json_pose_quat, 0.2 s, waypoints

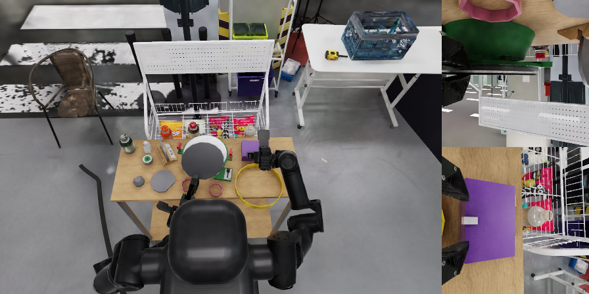R 571 -239 193, 61 -1 -79, -1 -100 1, 58. L 449 66 190, 96 -28 0, 0 0 100, 6. Camera -147 -31 1361, 54 -1 -84, -2 -100 1
{"right": {"position": [0.571, -0.239, 0.193], "rotation": [0.006, 0.946, -0.004, 0.324], "gripper": 0.058}, "left": {"position": [0.449, 0.066, 0.190], "rotation": [0.565, 0.565, 0.426, 0.425], "gripper": 0.006}}

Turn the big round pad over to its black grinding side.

{"right": {"position": [0.571, -0.240, 0.192], "gripper": 0.057}, "left": {"position": [0.448, 0.066, 0.190], "rotation": [0.565, 0.565, 0.425, 0.425], "gripper": 0.026}}
